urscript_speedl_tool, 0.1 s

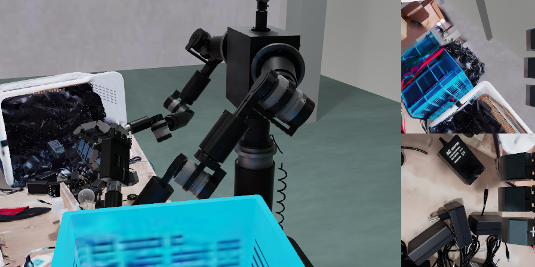R -357 724 1567, -1 99 11, 100 0 9, 38, tips -111 -64 132, -105 -107 132, -81 -126 132, -58 -145 125. L -340 563 1308, -87 34 37, -31 -94 14, 80, tips -112 53 139, -133 143 138, -108 163 138, -83 182 130. Base. Camera 887, 0 34 94, 100 0 0

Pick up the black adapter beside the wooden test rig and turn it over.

speedl(in_tool([0.000, -0.021, 0.049, 0.03, 0.00, 0.02]), a=5) # right
rq_move(172) # right
set_thumb([0.000, 0.000, 0.000]) # right
set_index([0.000, 0.000, 0.000]) # right
set_middle([0.000, 0.000, 0.000]) # right
set_ring([0.000, 0.000, 0.000]) # right
speedl(in_tool([-0.019, -0.002, -0.019, -0.04, 0.02, -0.03]), a=5) # left
rq_move(78) # left
set_thumb([0.000, 0.000, 0.000]) # left
set_index([0.000, 0.000, 0.000]) # left
set_middle([0.000, 0.000, 0.000]) # left
set_ring([0.000, 0.000, 0.000]) # left
set_base([0.000, 0.000, 0.00])
